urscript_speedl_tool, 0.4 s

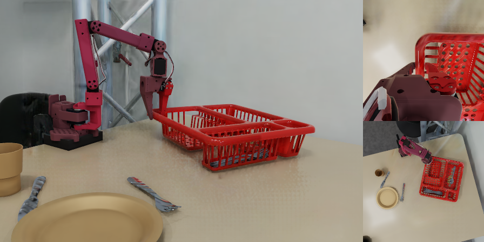R -49 154 726, -2 100 -1, 86 2 51, 15. Camera 219, 1 22 97, 100 -4 0

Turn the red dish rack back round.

speedl(in_tool([-0.095, -0.045, 0.001, -0.01, 0.01, -0.68]), a=5)
rq_move(255)
